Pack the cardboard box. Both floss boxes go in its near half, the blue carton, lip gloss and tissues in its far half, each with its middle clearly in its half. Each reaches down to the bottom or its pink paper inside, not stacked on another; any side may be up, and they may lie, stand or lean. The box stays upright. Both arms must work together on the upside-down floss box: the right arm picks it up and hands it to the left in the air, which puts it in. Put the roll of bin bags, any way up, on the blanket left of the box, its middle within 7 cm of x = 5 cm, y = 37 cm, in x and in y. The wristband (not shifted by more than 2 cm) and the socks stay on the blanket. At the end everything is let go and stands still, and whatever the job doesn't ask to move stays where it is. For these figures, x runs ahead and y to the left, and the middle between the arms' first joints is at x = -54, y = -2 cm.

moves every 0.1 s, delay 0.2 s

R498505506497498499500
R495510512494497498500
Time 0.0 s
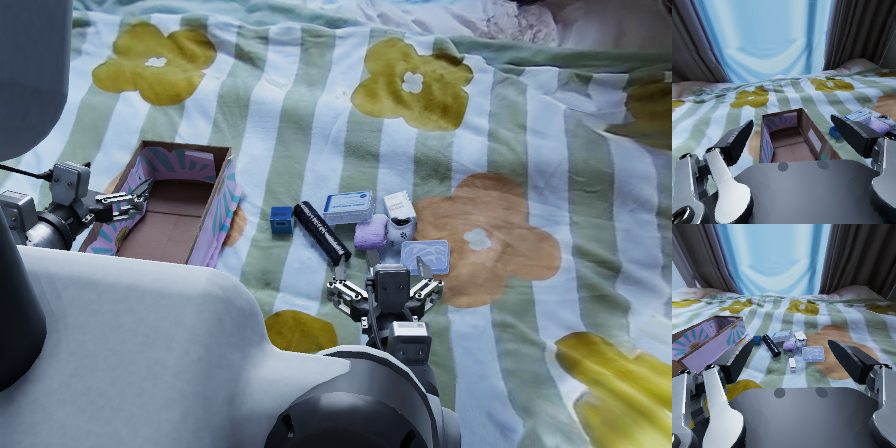C549 R515691404497526597600501503101e516670241 L421693446531527591595499468101e375685289

R493513521491495497500
R491517525488493496500e536516538
R491516528489492495500e539516545
R490516528489492495500
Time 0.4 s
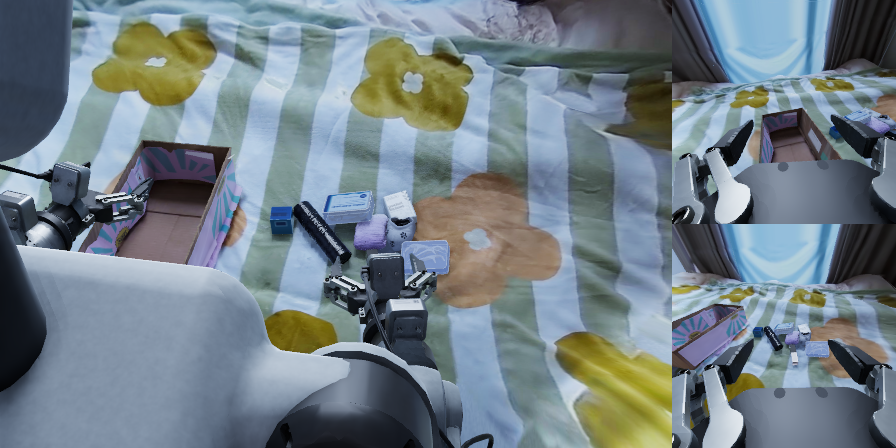C549 R513697410491539592599499510101e522674250 L421693446531527591595499468101e375685289

R490518527488493496500
R491517528488493496500
R490518528488493496500e588471569
R493519527488492494500
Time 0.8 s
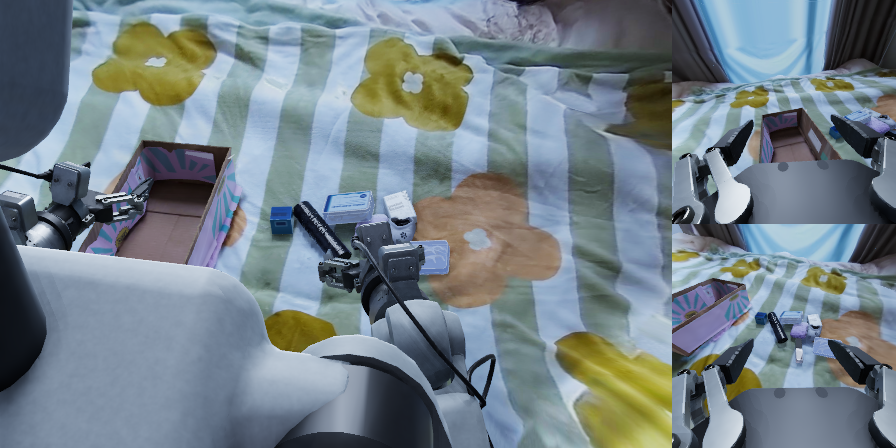C549 R508705420484556582598497521101e540676271 L421693446531527591595499468101e375685289

R493522526488492493500
R493521527488492494500
R494520527487492494500e535449580
R498519529488493493500e523448579
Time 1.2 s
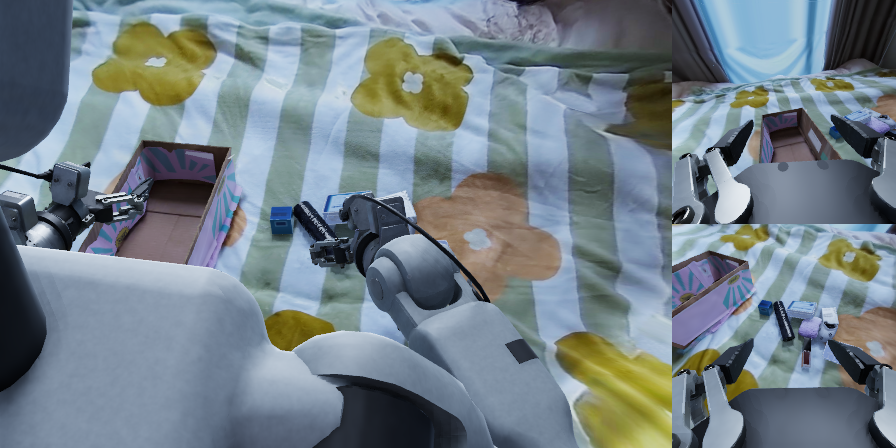C549 R504713430479570568595497532101e566661299 L421693446531527591595499468101e375685289

R498518530489493493500
R497520529488493493500
R500511519493496496500e498465546
R503508518495497496500
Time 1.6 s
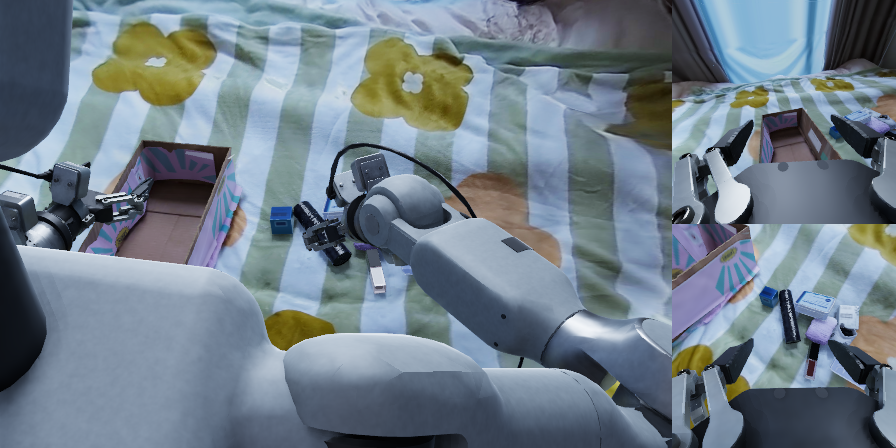C549 R501721439478581554591498541101e573645324 L421693446531527591595499468101e375685289

R500514515492496496500
R496511518493496497500e484471542
R503504514497498497500
R504506510497498497500
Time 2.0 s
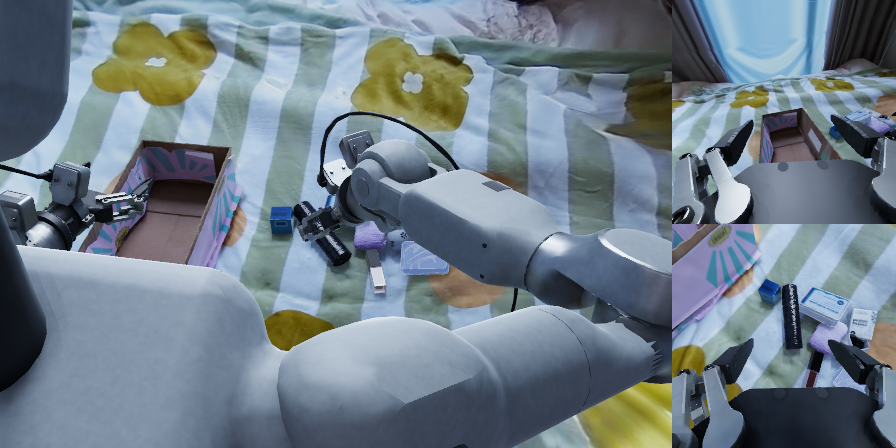C549 R498725445478587543588499547101e570634341 L421693446531527591595499468101e375685289

R499508508496498498500
R498506510496498498500e487483522
R501504509497499498500e489482520
R502503509498499498500
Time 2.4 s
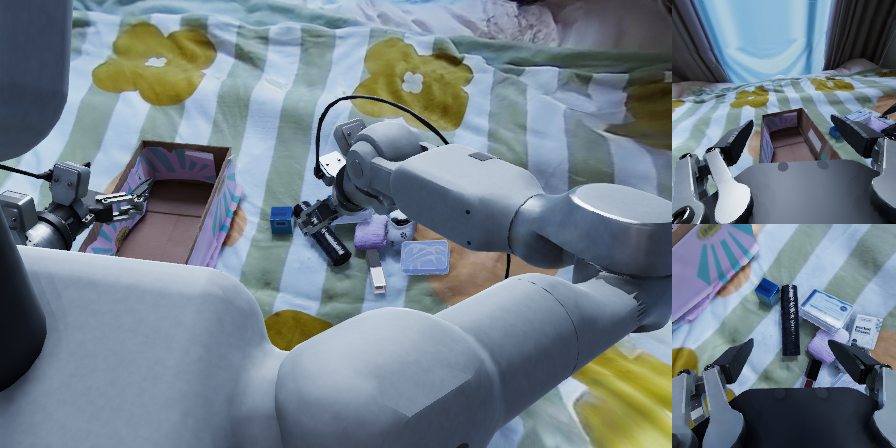C549 R498728449479590537586499550101e566629350 L421693446531527591595499468101e375685289

R500504507497498499500
R500505506497498499500
R501503507e489483516
R502502504e492484512
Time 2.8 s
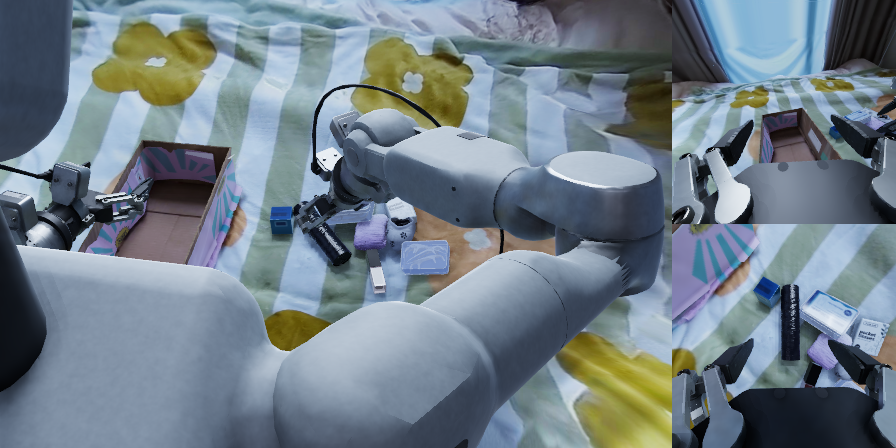C549 R497730451479592533585501552101e562624356 L421693446531527591595499468101e375685289

R503500503
R502500501
hold
hold
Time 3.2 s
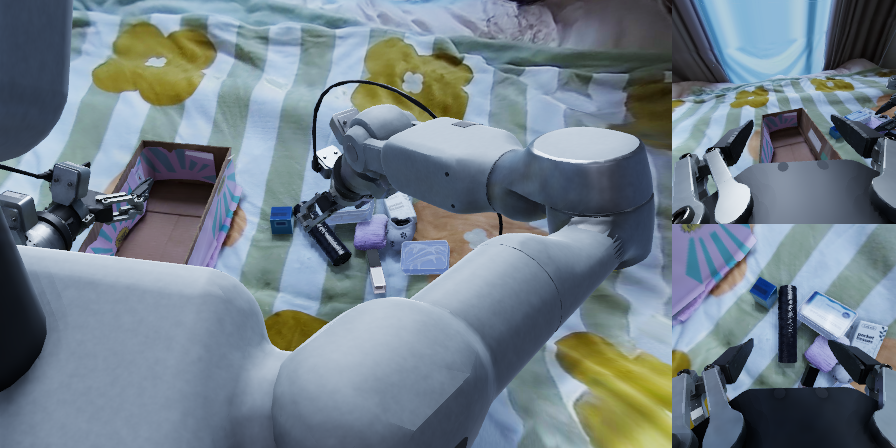C549 R498731452480593532585500553101e560620359 L421693446531527591595499468101e375685289

hold
R499503500499500500488
R500506500499500500489
R501513500499500499469
R502518499500500499475e491493509
R500525499500500500483e487495512
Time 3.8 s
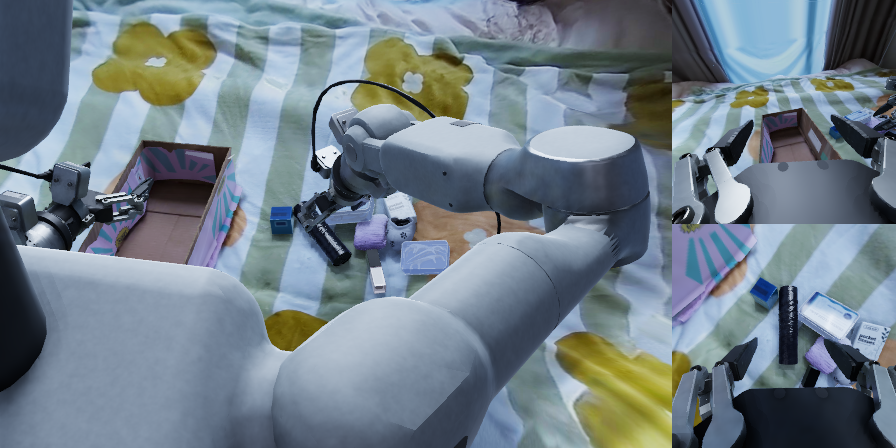C549 R498732453480593532585500553088e558620360 L421693446531527591595499468101e375685289

R503527502500499499495
R503524503
R502520501
R501515501e489500508
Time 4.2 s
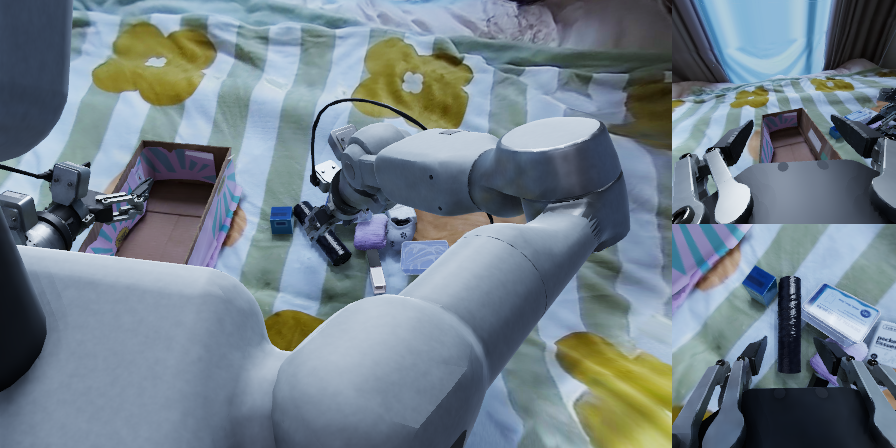C549 R497742453479593532585501553068e554620364 L421693446531527591595499468101e375685289

R501512502e489497509
R502507502500500498464
R502503502500500499464
R501501501500500500474
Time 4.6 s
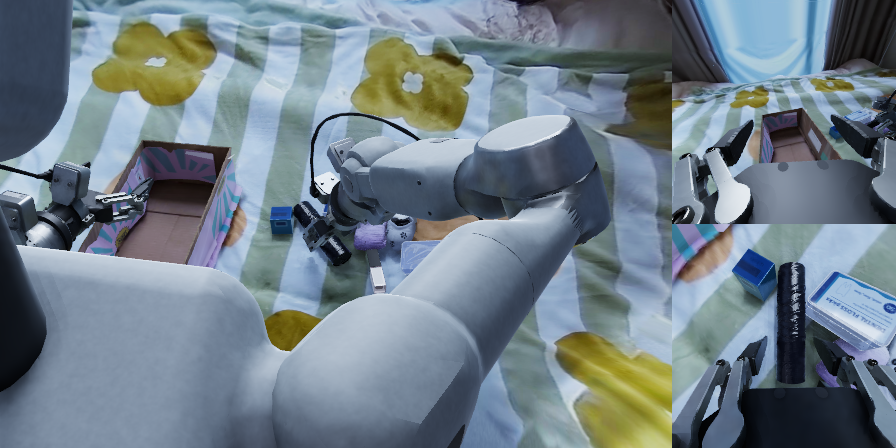C549 R497746454480593531585501553063e551621366 L421693446531527591595499468101e375685289

R502501500500500500492
R501500500500500500488
R501499500500500500488
R501490500500500500488e499485504
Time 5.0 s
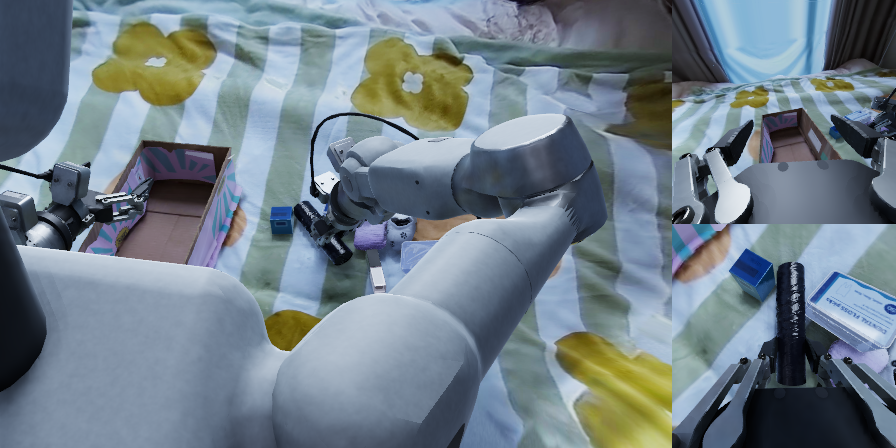C549 R497746454480593532585500553037e550620367 L421693446531527591595499468101e375685289

R501482500e501479504
R501471502
R499465500
R500469500
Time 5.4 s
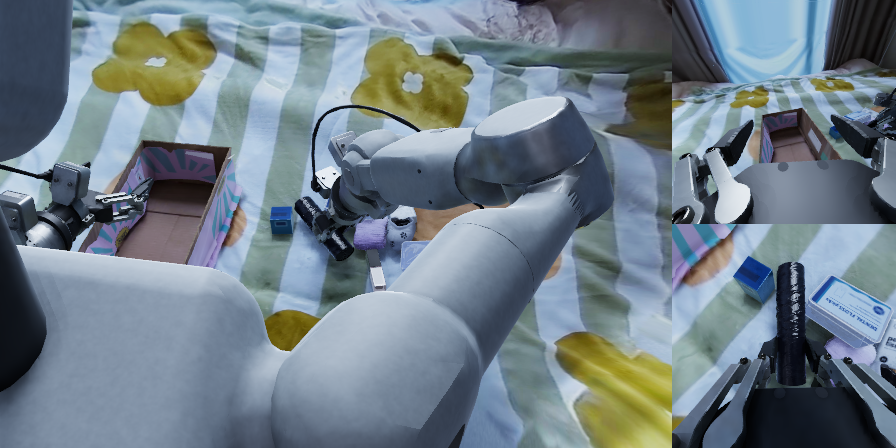C549 R497740454480593531585500553037e551615367 L421693446531527591595499468101e375685289

R497473501
R498486500e499485502
R499494500e497490503
hold
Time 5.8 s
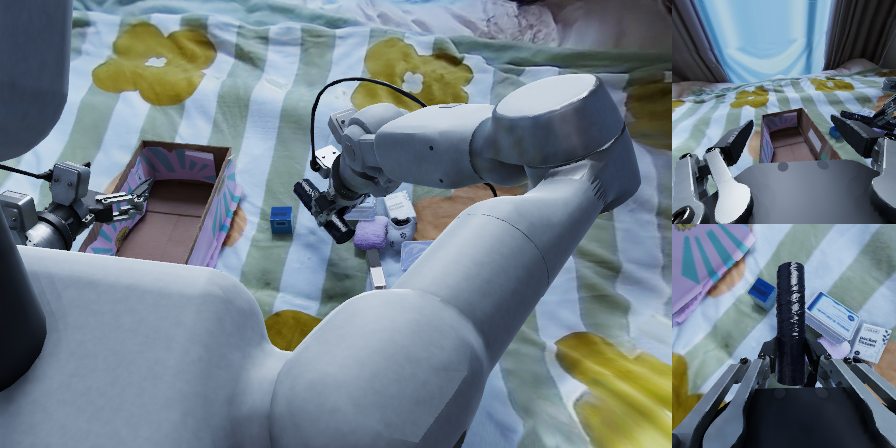C549 R497731454480593532585501553037e554609366 L421693446531527591595499468101e375685289

R498500499
R498500500
R498499500
hold
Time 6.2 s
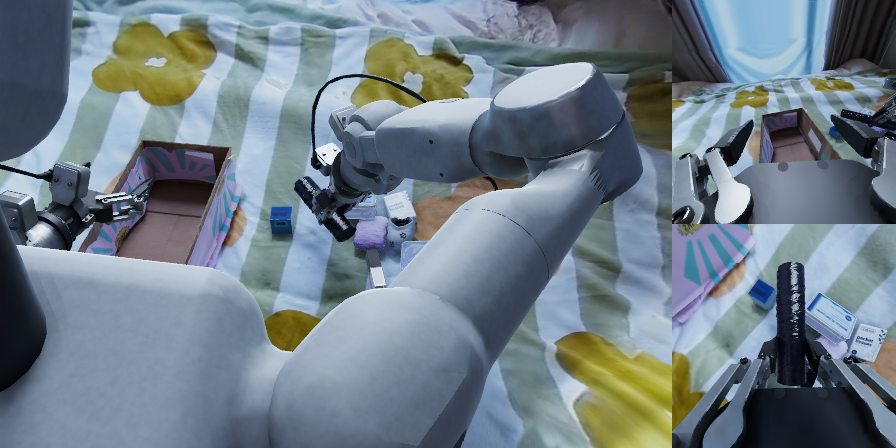C549 R498731454480593531585500553037e553607367 L421693446531527591595499468101e375684289

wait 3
R498498499500496500490 L504501500499504501500
R496497498500491499490 L508502499499509502500
R496494499500486499490 L512501500498514503500e465492518
R496493499501484499490e490484507 L513503500498516504500e461490524
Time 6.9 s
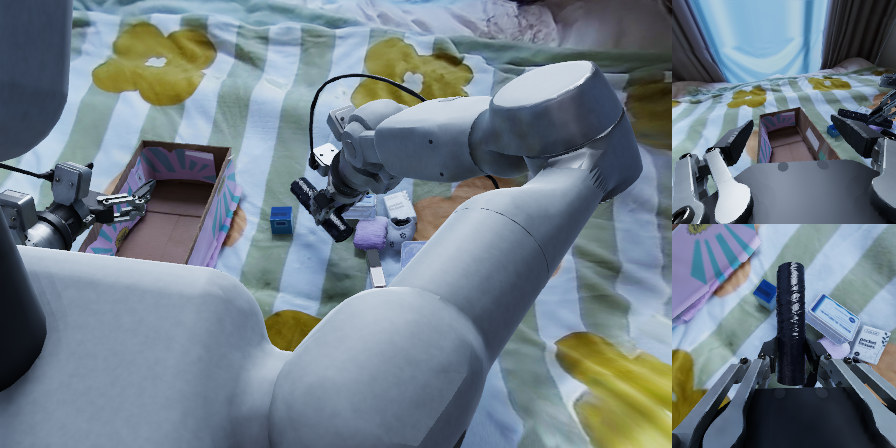C549 R496730453478593530581501559037e552605367 L424693445536529589593500462101e371684292

R499492500501484499490e489483507 L515502500498517505492
R499493498501482498490 L516504499497517505492
R499493500501483499490 L515502500498517505494
R498492500501483499490 L515503501498517504500
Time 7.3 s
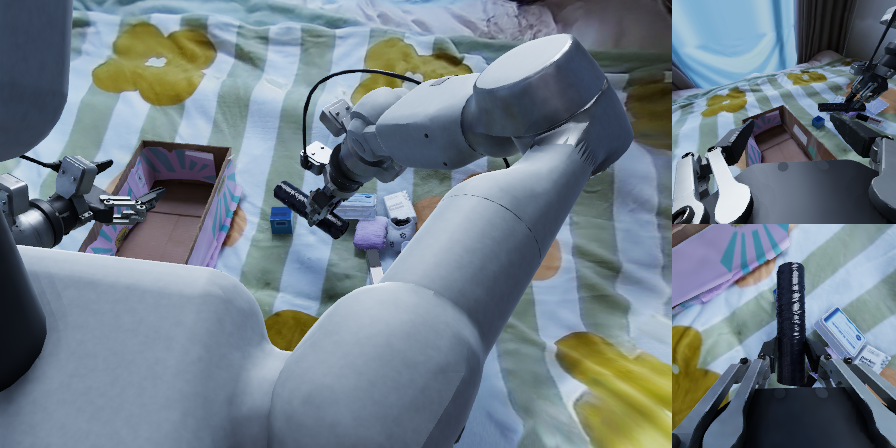C549 R493727451471593524564500577037e548601370 L430694444555534576581503441095e358680301

R498492500501483499490 L515504500497517504500
R497492500501483499490 L515503501497517505500
R497493500501483499490 L515503501497518505489
R497493500501483499490 L515503501498517504489
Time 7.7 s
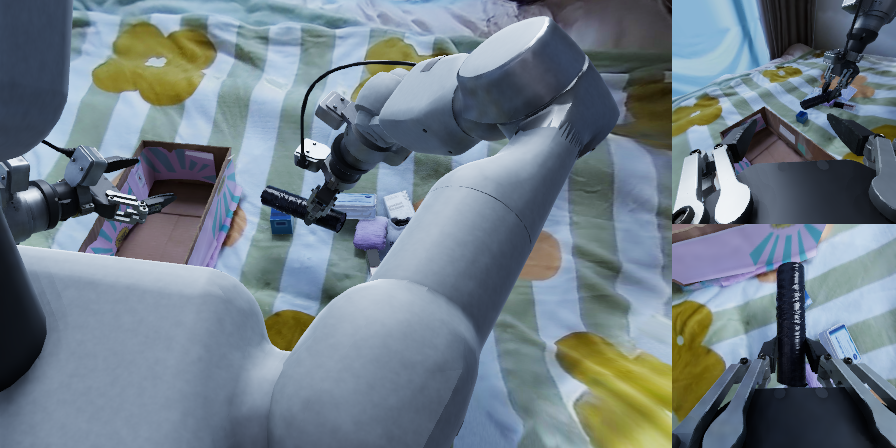C549 R490724450466593516542500591037e545598372 L437696443570541559563505422093e350675315

R498493500501483499490 L514504501498517504492
R498493500501483499490 L515504500497517504500e493485542
R497492499501483498490 L514503502497517505492
R495491499501483498490e493505504 L515503502498517505492
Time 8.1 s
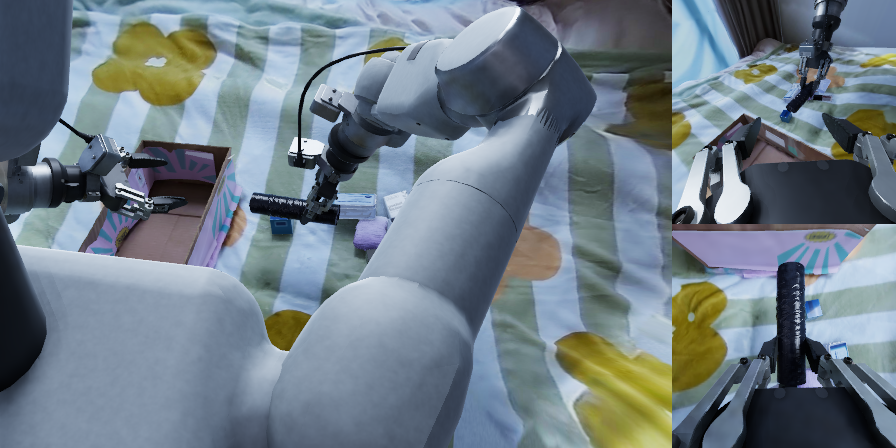C549 R488721448463593507516499599037e540598374 L444697442580547538540504409083e346671330

R489486497500487499490e498501501 L513503502498515504487
R484484496500493501490 L509503502498511503491
R485486494501495501490 L507502502499508502494
R488488494501495500490 L506502501499507502500
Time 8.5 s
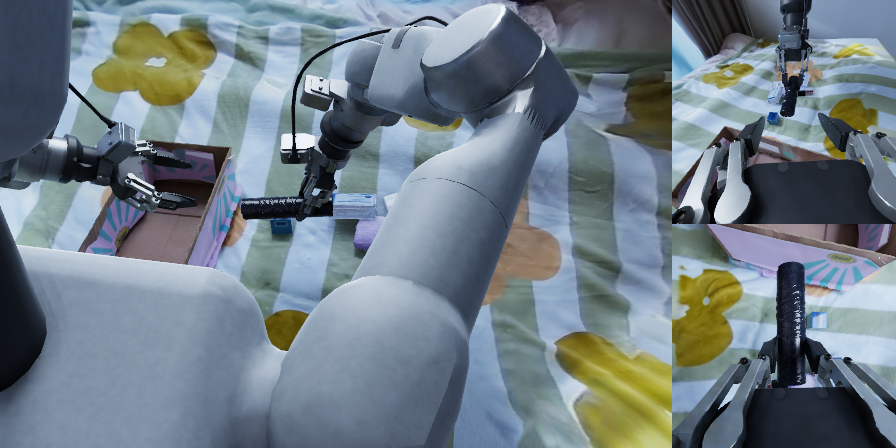C549 R484716446464593500498499600037e538597375 L449698441583552518520503402069e347666344

R493493497500497500490 L504501501499504501500
R495494498 L503500502500503501500
R495495498 L503501500500504501500
R494494498e506500497 L504500500499503501500
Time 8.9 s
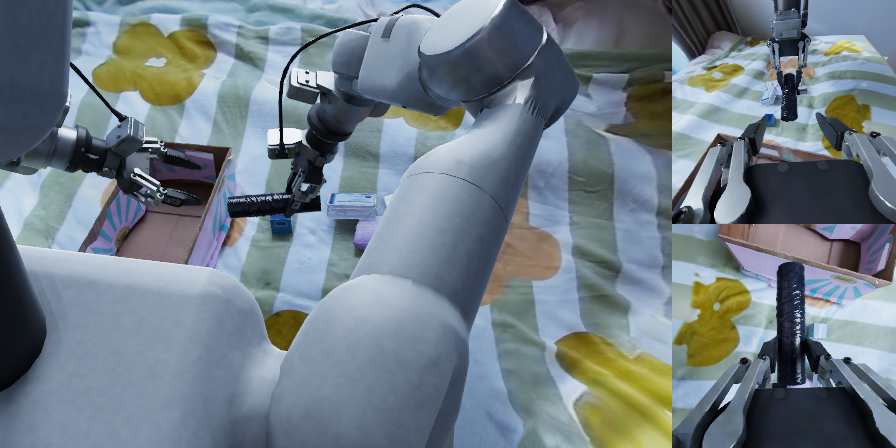C549 R481713444464593499493499600037e537595375 L451699441583554512513502401068e349664350

R494494498e506501497 L503501500499503501500
R494495497 L503501500500503500500
R495496496 L502501501500503500500
R497495499 L502501500
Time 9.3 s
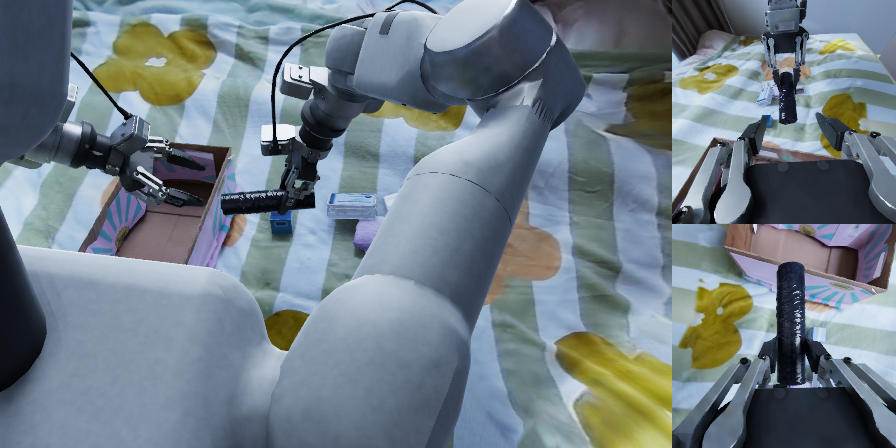C549 R478711443464593499493499600037e538594375 L452699441583554508509502400068e350664352

R499497501
Le499496504
Le499496504
hold
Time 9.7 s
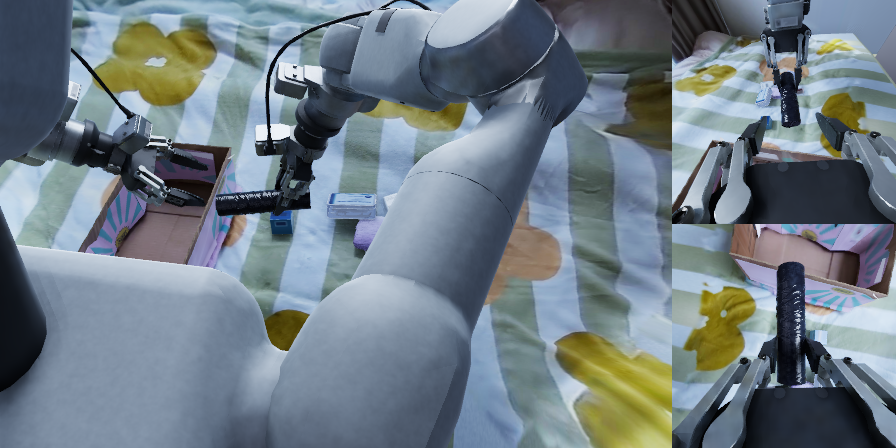C549 R477710442464593499493499600037e539593375 L453699441584554506506501400068e351663354

hold
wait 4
L508504501499500502500
L515508502499499504500
L523511501500500504500
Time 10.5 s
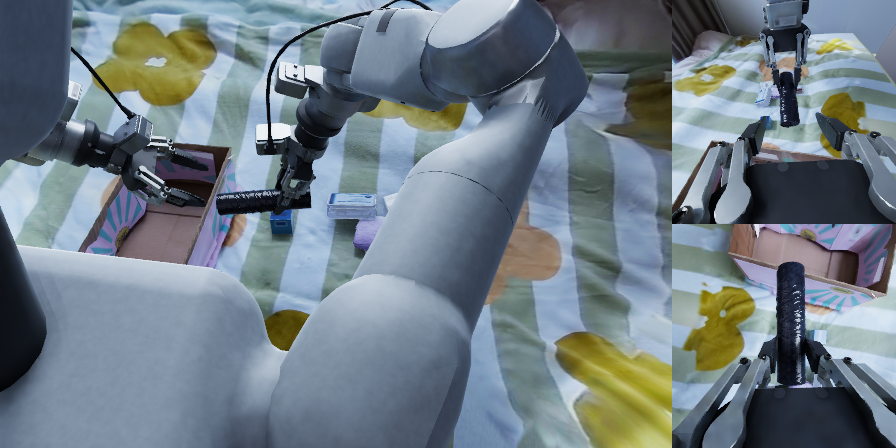C549 R477710443464593499494499600037e539593375 L453700442583556506507501400068e352663355

L523512500500500503500
L520510500
L511507501
L508506501
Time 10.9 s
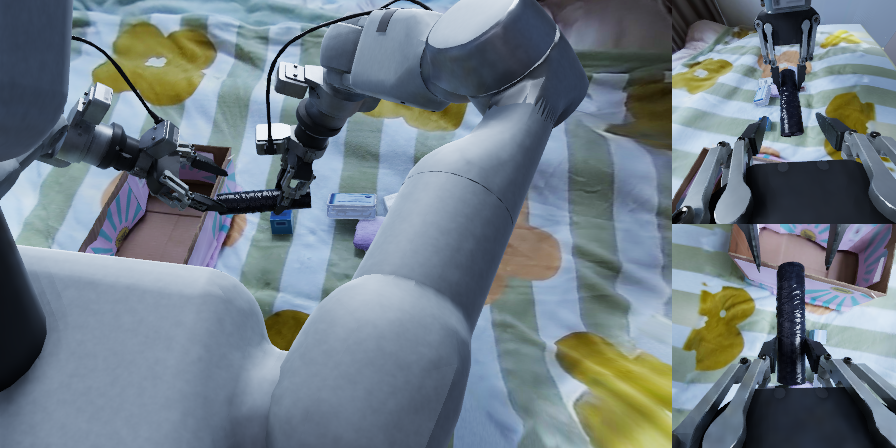C549 R477710443464593499494499600037e539593375 L461704442580559507507501400068e356664357

L509507501
L510507500
L508506500
L506504501
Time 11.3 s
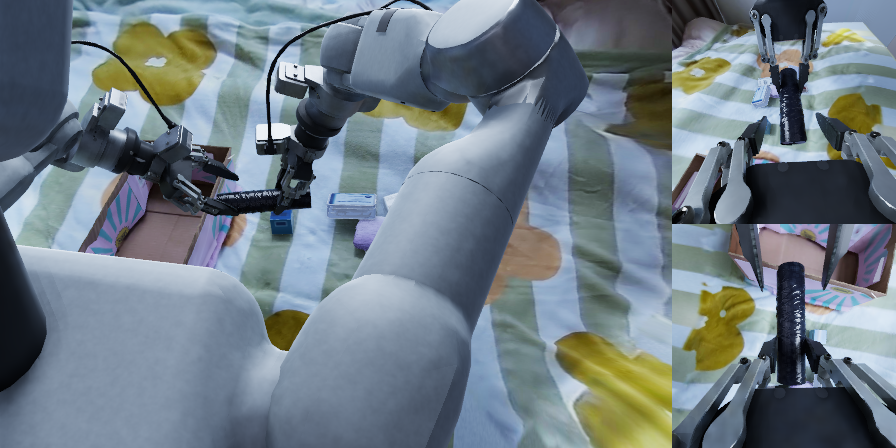C549 R477710443464593499494499600037e539593375 L465706442580559507507501400068e358665358

L506504501
L507505501
L505504500
L504502499500500501460
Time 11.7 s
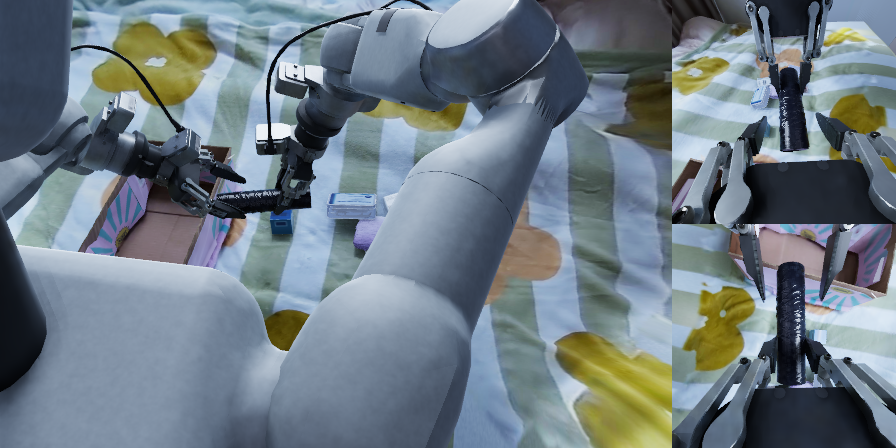C549 R477710443464593499494499600037e539593375 L467708443580559507508501400068e360666359

L502501500500500501460
L503500499500500500469
L502500500500500500488
L501500500500500500489
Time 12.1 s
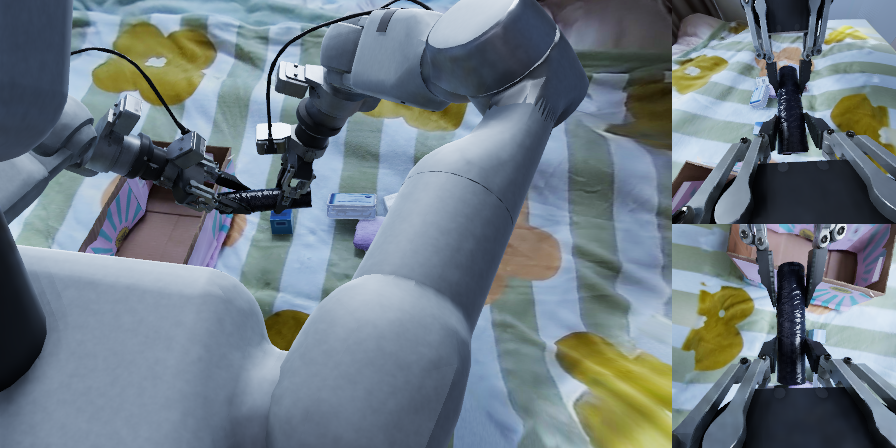C549 R477710443464593499494498600037e539593375 L468709443580560507508501400038e361666359

L501500500500500500489
L501500500500500500489
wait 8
R499499499500500500525
R499498499500500500525
R500499500500500500519
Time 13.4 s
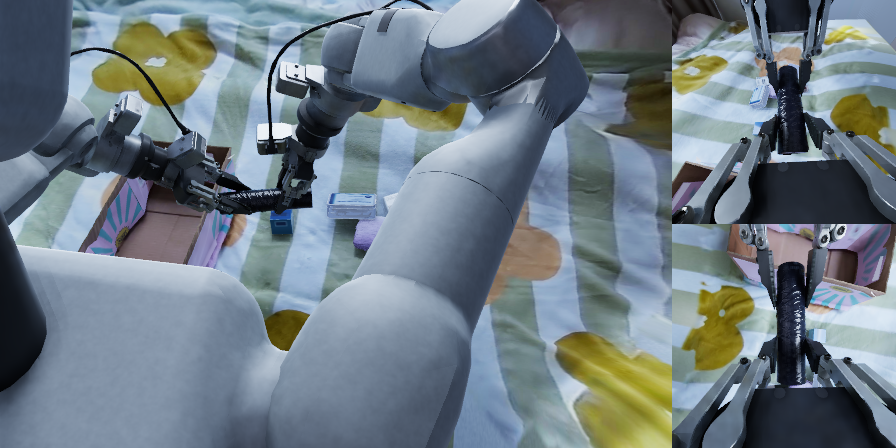C549 R477710443464593499494498600039e539593374 L468709443580560507508501400038e361666359

R503499503501500499506
R507491504501501499500
R511482504501502500500
R514483506502506500500 L491499502500499500490
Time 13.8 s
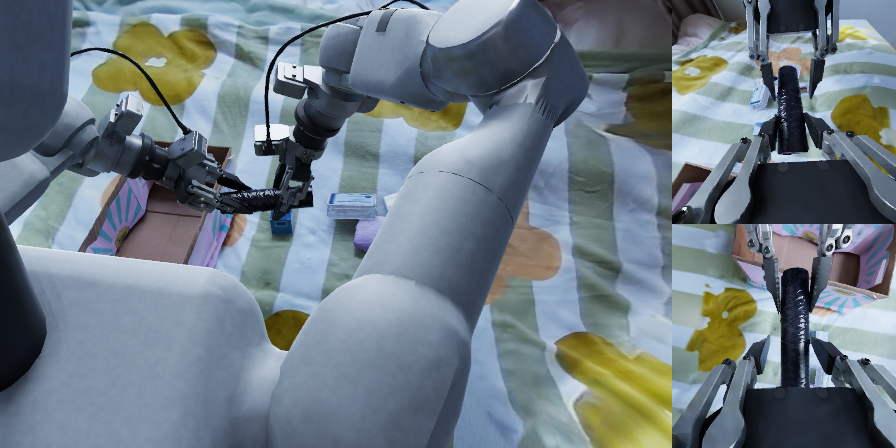C549 R477708442464593499493499600060e540592374 L468709443580560507508501400038e361666359

R514488507502509499500 L483499503500498500490
R511494506503511500500 L473499504500497500490
R511498508504513500500e520501489 L469499504499496500490
R511504507503513500500e519506490 L465499505499496500490
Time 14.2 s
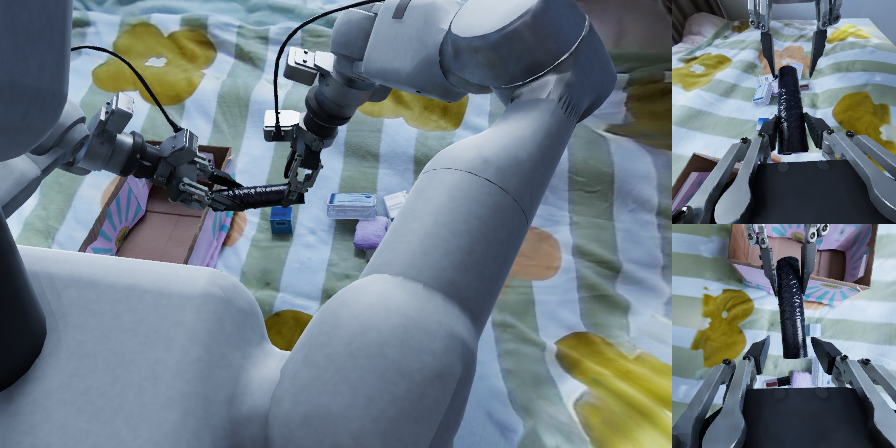C549 R481703444464593504502497600060e543589371 L463709444579560509510501400038e359665358

R507507506503513500500 L465499505500496500490
R507509505502513500500 L466500505500496500490
R508509505502513500500 L466500504500496500490
R508510507503513500500 L466499505499496500490
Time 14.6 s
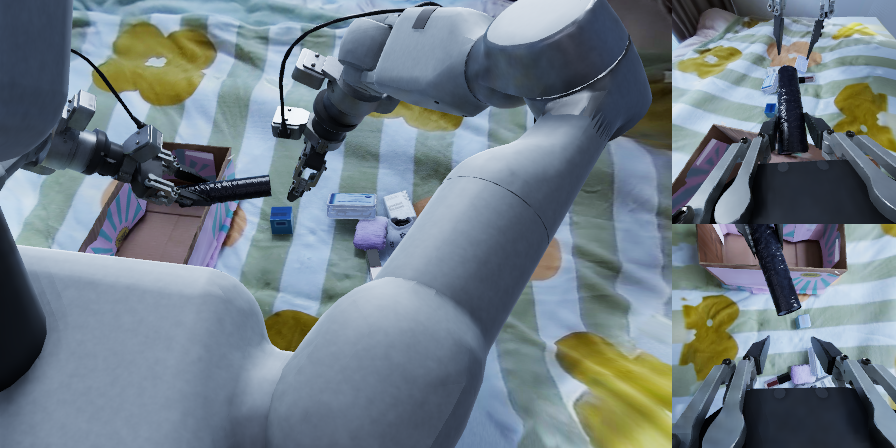C549 R485705448466593516524491597060e550590367 L448708447578561513516501401038e351663354

R508510506503513500500 L465500505499496500490
R508510505502514500500 L465499506500496500490
R508509506502514500500 L464501505500496500490
R508509506503513499508 L465500505499496500490
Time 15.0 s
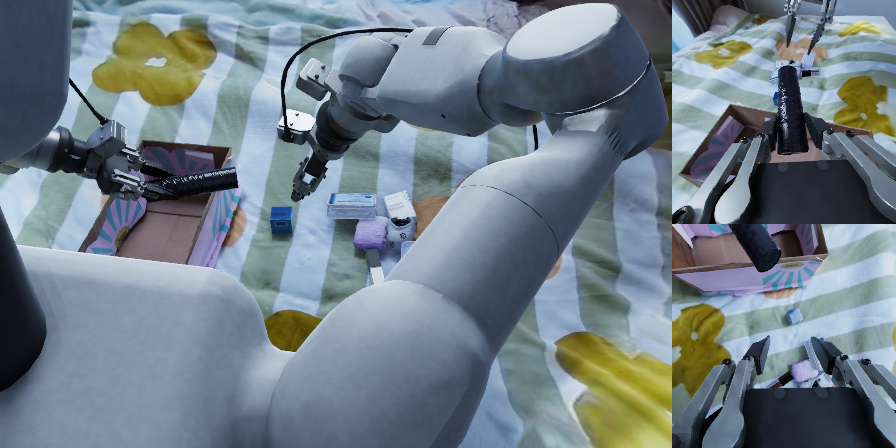C549 R487708451470592526540488591060e554593366 L436708449578561517521501402038e346661351

R508510506503513499508 L465501505499496500490
R508510505503513500506e501502500 L465501505500496500490
R509510505503513500500e499500501 L464502505499495500490
R511510506503512499500 L464502505499495500490
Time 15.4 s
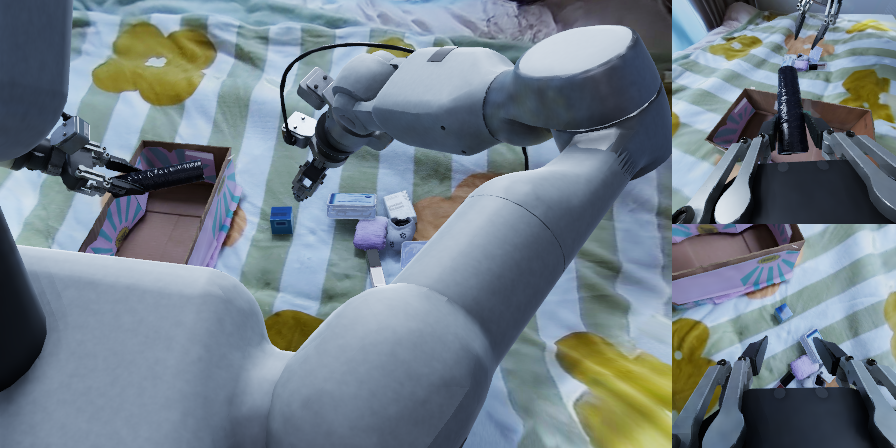C549 R490711454476590536559484579068e556597364 L421707452576561522527501404038e341658348

R508509506502513499500 L465501505500496500490
R508511505502513500510 L464501505499496500490
R508510506503513500510e495503504 L464501506499496500490
R510510506503514500508e493501505 L464501506500495500490
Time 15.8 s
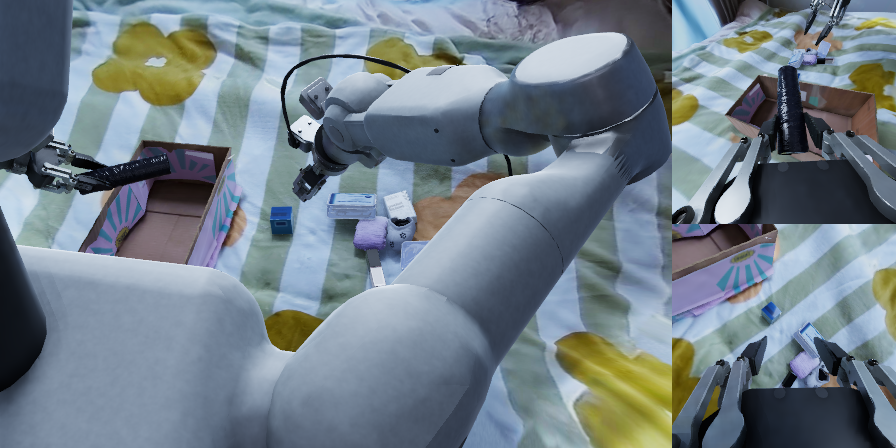C549 R493714457483589542571481568069e556598365 L409708455575561525532501405038e338656346

R510509506503513498500 L465500506500495500490
R509509507503513499513 L464503506499496500490
R506511505502512500512 L464505506499496500490
R507510506503513500509e492508506 L465507507500495500490
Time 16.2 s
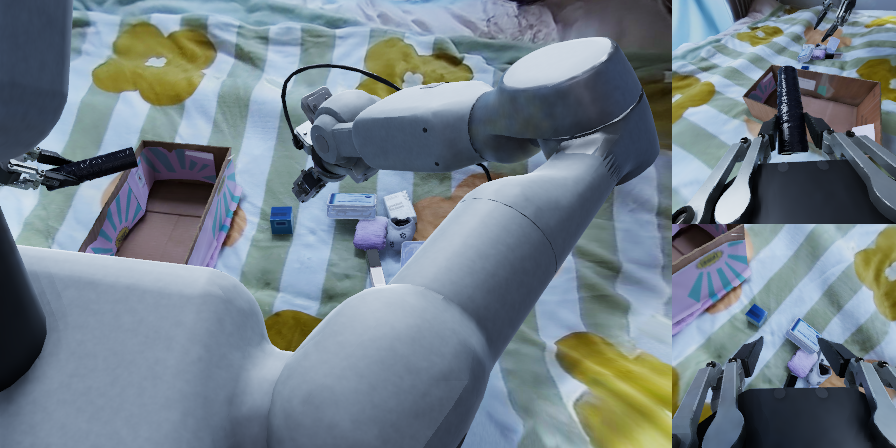C549 R497718460494587550584478549081e554601366 L393708457573561529537500407038e335653345

R509508508503513499500e491508506 L466510506500495500490
R510509507503513499511 L469516505499495500490
R510510508503514500511 L470519505499495500490
R509510507503513499508 L475524505500496500490
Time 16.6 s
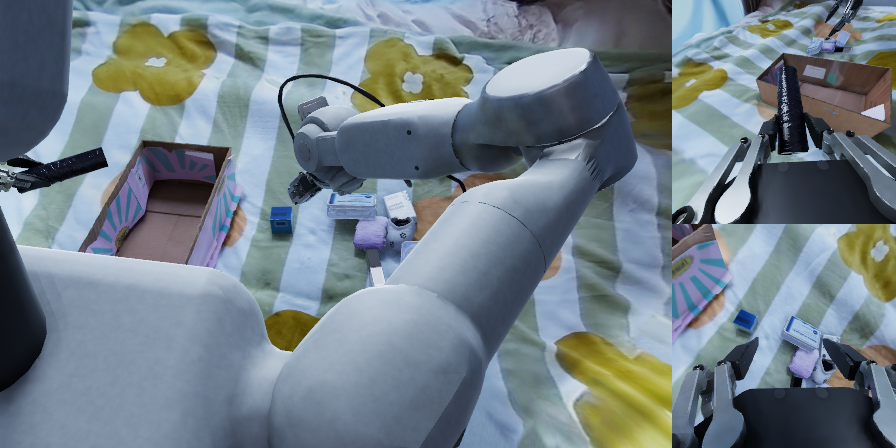C549 R499721463503585553592476532092e551606368 L380712460571562534543500410038e335653345

R508509508503513499500 L480529504500496500490
R509509508503513500500 L488533501499495500490e506504504
R510509508503514500500 L494535500499495500490e507506503
R510508507502512499500 L499534498499497500490
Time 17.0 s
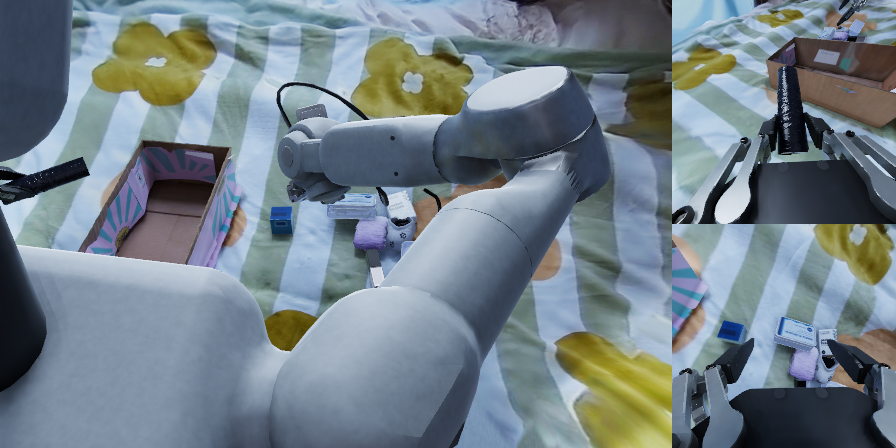C549 R502724466513582555596476513100e547612370 L371723462569561539549500413038e337654347

R506507506502509499500 L500531498
R507505505502508499500 L499524499
R506503502501505499500 L499512501
R505502502501503500500 L499510500
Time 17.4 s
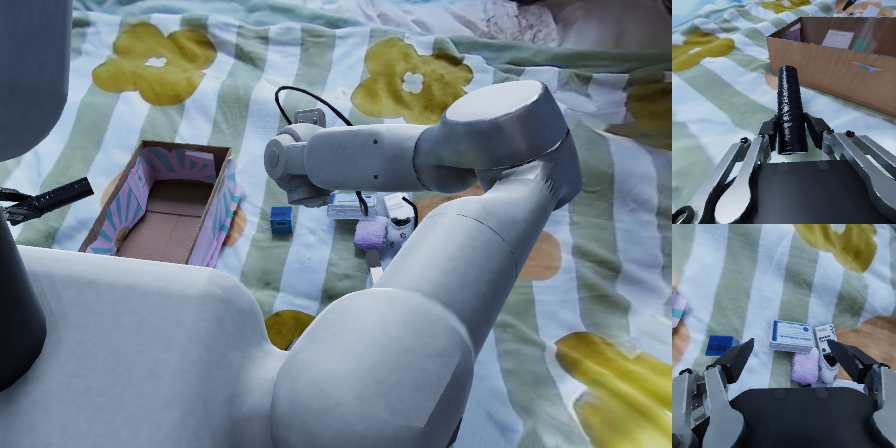C549 R504727468522581555597475498100e544616372 L371734462568562540551500414038e340657349

R505501503501503500500 L500511500500499500490
R505502502500503499500 L501512499
R504502502 L501510499
R504501501501502499500e500507498 L500509500
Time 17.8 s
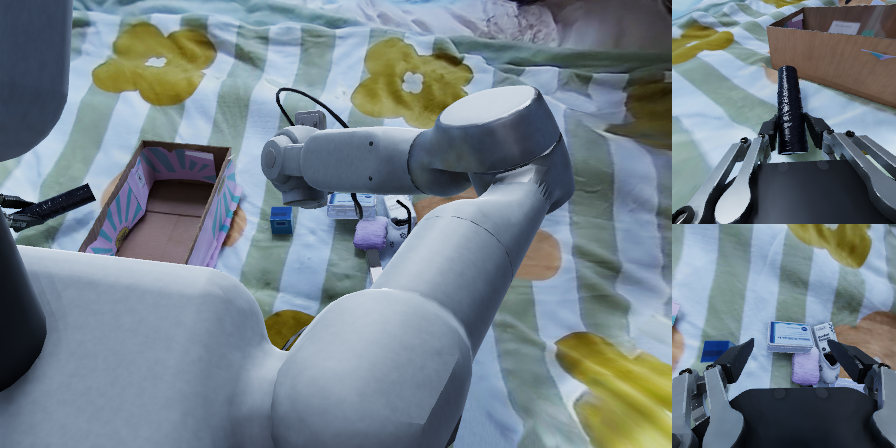C549 R504728468523580555597475495100e543618372 L371738462567562541552500414038e342657351

R505502501501503499500e501508498 L500508501
R505502500 L500508500
R505501501 L500506499
R504500501 L500504499500500500526
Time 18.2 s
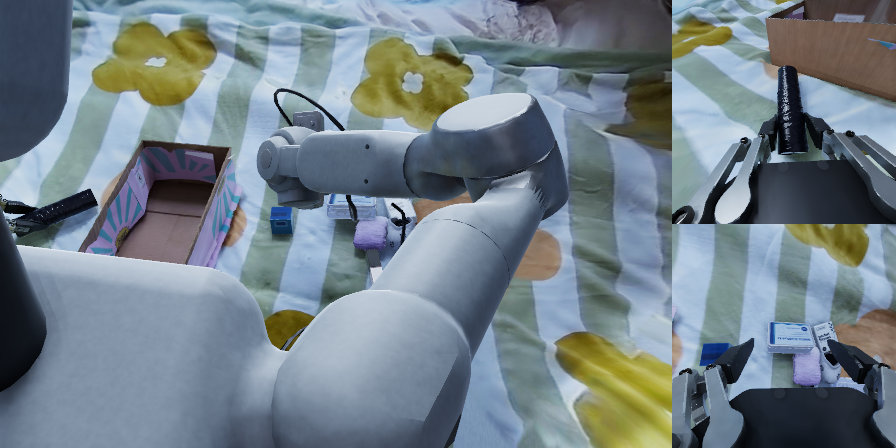C549 R505728469525580555597475492100e542620372 L371741462567562541552500415038e344658352

R504500501 L501502500500500500526
R504500501 L501502500499500500520
R504500501 L501501499499500500505
R503500501
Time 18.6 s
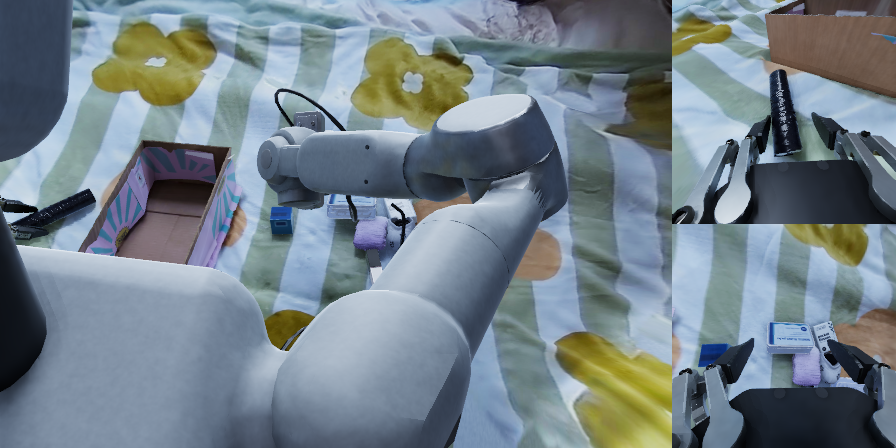C549 R505728469525580555596475492100e542620372 L371742462567562541552500415059e345658353

hold
L500502499
hold
hold
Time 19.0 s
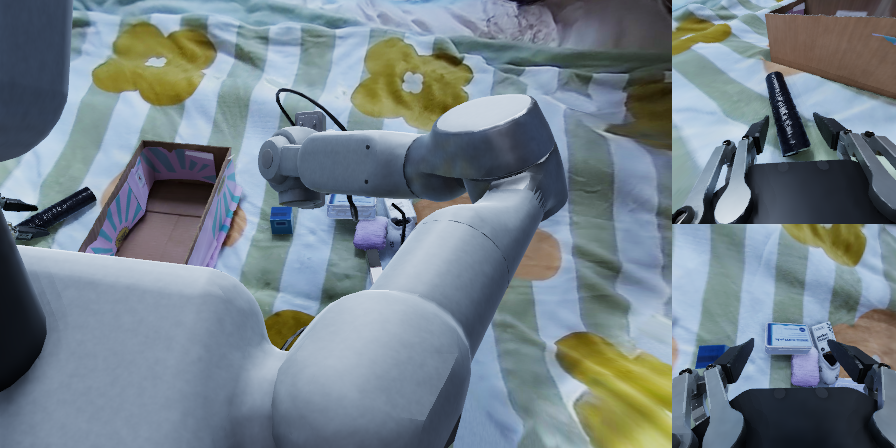C549 R506728469526580555596475492100e542620372 L371742462567562541552499415062e345658353

hold
hold
R502506502497501502500
R504512504494501503500
R506518507494501504500
